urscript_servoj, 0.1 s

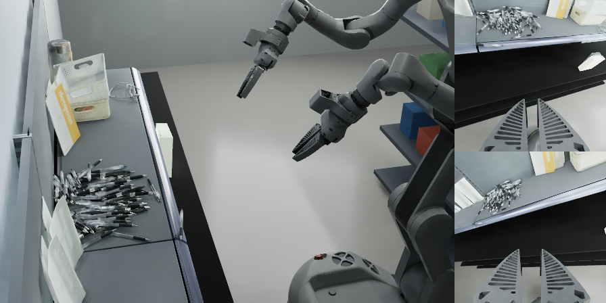R joints -49 -24 6 -102 108 -75 -62, 502 -194 142, 62 33 -71, 0 -91 -42, 40. L joints 50 47 6 -111 -98 78 39, 453 212 131, 55 -30 -78, -31 -94 14, 22. Base. Camera 1047 1703 1069, -22 -84 -50, -97 25 0
servoj([-0.8632, -0.4270, 0.0966, -1.7775, 1.8770, -1.3088, -1.0845]) # right
rq_move(171) # right
servoj([0.8645, 0.8218, 0.1011, -1.9457, -1.7180, 1.3625, 0.6722]) # left
rq_move(209) # left
set_base([0.000, 0.000, 0.0000])

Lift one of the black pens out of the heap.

rq_move(172) # right
rq_move(208) # left
set_base([0.010, -0.001, -0.0005])
